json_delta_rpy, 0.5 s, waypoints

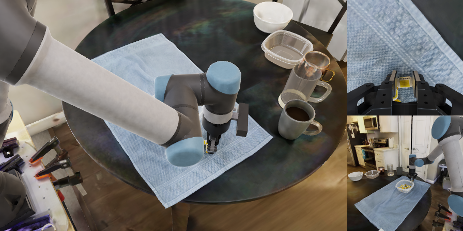R 576 -189 32, 0 0 -100, -71 -71 0, 21. Camera 219 -508 768, 35 51 -79, 82 -57 0

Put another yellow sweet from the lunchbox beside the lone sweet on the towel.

{"arm": {"position": {"x": -0.1, "y": 0.0, "z": -1.6}, "grip": 0.39}}
